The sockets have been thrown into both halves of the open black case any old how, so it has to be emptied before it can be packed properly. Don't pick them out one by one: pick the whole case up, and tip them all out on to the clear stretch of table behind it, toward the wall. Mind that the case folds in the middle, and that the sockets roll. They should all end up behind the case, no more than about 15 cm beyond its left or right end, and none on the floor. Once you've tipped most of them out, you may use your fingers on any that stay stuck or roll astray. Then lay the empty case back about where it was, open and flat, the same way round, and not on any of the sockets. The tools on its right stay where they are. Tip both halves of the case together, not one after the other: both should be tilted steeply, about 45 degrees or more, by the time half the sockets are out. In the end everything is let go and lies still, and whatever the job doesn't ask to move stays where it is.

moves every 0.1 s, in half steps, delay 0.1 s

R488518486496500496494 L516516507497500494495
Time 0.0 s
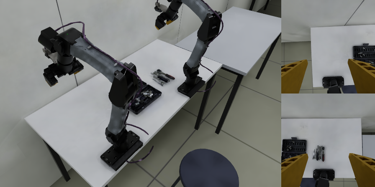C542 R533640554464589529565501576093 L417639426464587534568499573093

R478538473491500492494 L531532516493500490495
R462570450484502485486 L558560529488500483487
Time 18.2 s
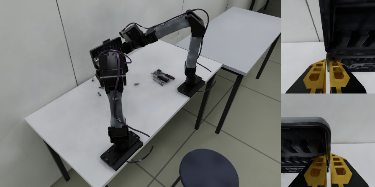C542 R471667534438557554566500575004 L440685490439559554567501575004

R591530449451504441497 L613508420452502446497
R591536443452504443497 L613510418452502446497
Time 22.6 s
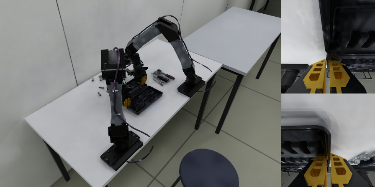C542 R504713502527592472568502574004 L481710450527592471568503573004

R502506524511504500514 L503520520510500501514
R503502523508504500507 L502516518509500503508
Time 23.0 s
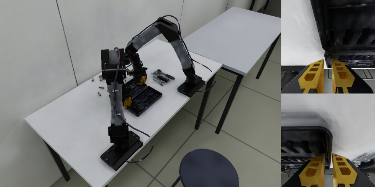C542 R503714502525593473567503574014 L482710451526593473569501572014

R498464525511506511512 L495478528523496502512
R493446527512506517508 L493460533530496504509
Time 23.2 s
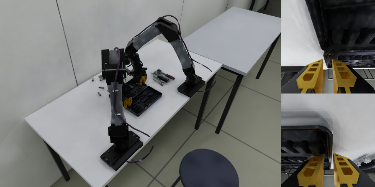C542 R502714502524593473567504574019 L482710452526593474570501572019

R495420534515506525508 L488434533540494505508
R503406540515506528505 L483420526545494505500
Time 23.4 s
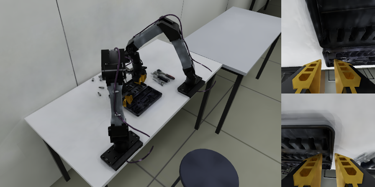C542 R500710503518595474567507574026 L482707453526594479570496571026

R532408567520506522508 L457424495536494512508
R555418595526506514506 L432434464524492521506
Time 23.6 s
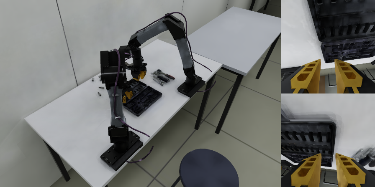C542 R498703503509597475566513574030 L481699455525596490571489570030

R574428616530506507508 L407444441515488528508
R588432624533504501505 L398448424506488534506
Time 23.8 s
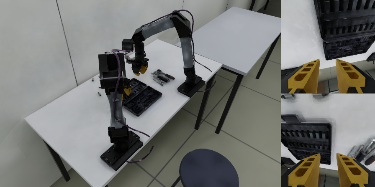C542 R500696508500598479566516573035 L477693453523597499570484570035

R598430620535500498508 L395446418503490537508
R601428617534498497506 L397446417503492540506
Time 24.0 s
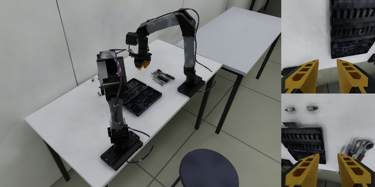C542 R503691517496599484567514573040 L470688448516599503569486572040

R596436605532498495507 L405454422501492537507
R589444592530498492500 L415460429499494533500
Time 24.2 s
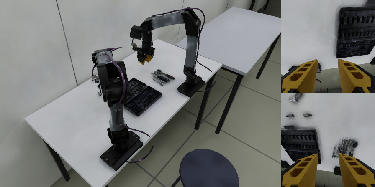C542 R507687523493599489567513573044 L465684444510599506568488572044

R575456572525498491500 L430472443498496525500
R565462563522498491500 L441478457498496523500
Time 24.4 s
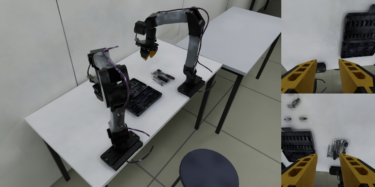C542 R511683529491599495567510573048 L459680439504600507568492573048

R550470546517500491500 L457486475500496520500
R540474536515502493500 L469490489502496516500
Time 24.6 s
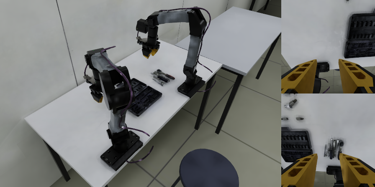C542 R515681533492600498566507575048 L455678435500600506568496573048

R534476528513502493500 L473494496503494514500
R530478526513504493500 L475496498503492511500
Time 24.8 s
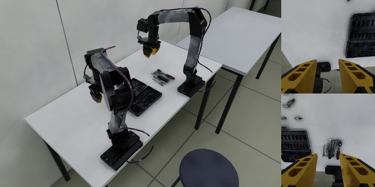C542 R515681534492600498565506575048 L455678434499600506569497572048

R530478526511504494500 L476496499503492511500
R530476526513506496500 L476496499503492511500
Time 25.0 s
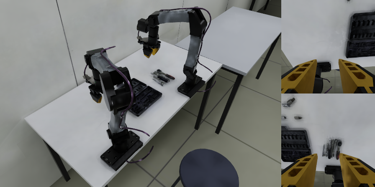C542 R516681534492600498565506576048 L455678434499600506569497572048

R529476525513506496500 L476496499503492511500
R529478525513506496500 L476496499503492511500
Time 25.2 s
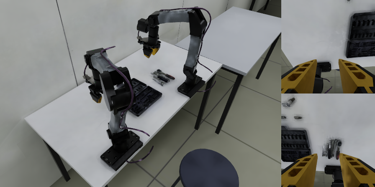C542 R516681534492600498565506576048 L455678434499600506570497572048

R529478525513506496500 L477494500503490511500
R529478525511506494500 L477496500503490511500
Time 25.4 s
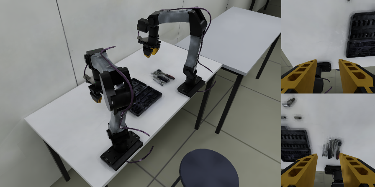C542 R516681534492600498565506576048 L455678434499600506570497571048

R529478525511506494500 L476496499503490511500
R529478525511506494500 L476496502503490511500
R529478525513506496500 L476496502503490511500
R527478526513506496500 L476494502503490511500
R524480524511504494500 L476496502503490511500
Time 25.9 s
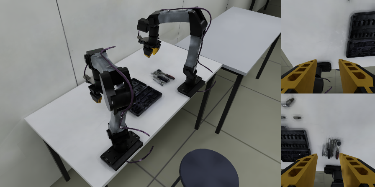C542 R516680534493600499565505576048 L455678433499600505570497571048

R520484519510504496500 L476494502503490511500
R519486518510504496500 L476496502503490511500
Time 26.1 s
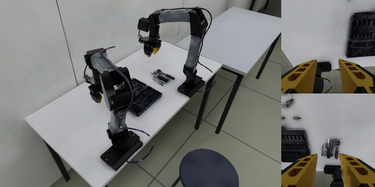C542 R517680535493600500565505576048 L455678433499600505570497571048

R519488518507504496500 L476496502503490511500
R519488518507504496500 L476494502504490513500
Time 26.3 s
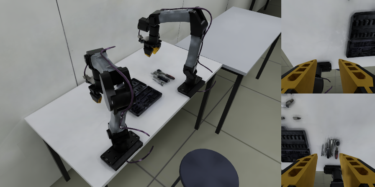C542 R517680535493600500565504576048 L455678433499600505570497572048

R520486517507504496500 L476494502504490513500
R519488515507504496500 L476496502504490513500
R517488517508504497500 L476496502503490511500
R517486517508504497500 L476496502504490510500
R517488517508504497500 L476496502504490510500
R517488517508504497500 L477494503504490510500
R517488517508504497500 L477496503504490510500
R517486517508504497500 L477494503504490510500
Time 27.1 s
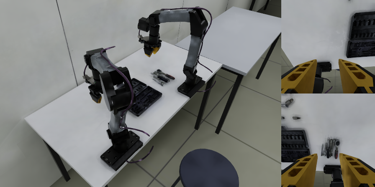C542 R517680535493600500565504576048 L455678433498600505570497572048

R517486517508504497500 L477496503504490510500
R516488515507504496500 L477494503506490511500
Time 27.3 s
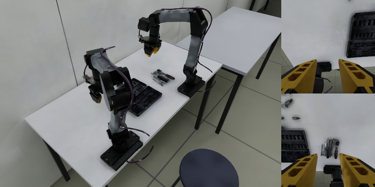C542 R517680535493600501565504576048 L455678433498600505570497572048

R513490513506504497500 L477496503504490510500
R513490513506502497500 L477494503504490510500
